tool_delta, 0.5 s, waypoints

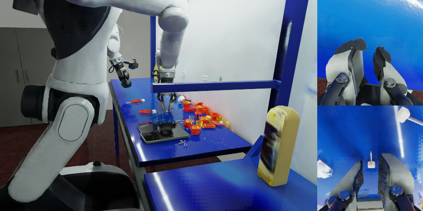R 41 313 966, 0 97 -23, 100 0 -1, 16. L -184 262 1285, 40 92 0, 58 -25 -78, 8. Camera 324, 0 29 96, 100 -1 0

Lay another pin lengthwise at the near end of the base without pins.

R500502501500500500484 L500500500500500500499
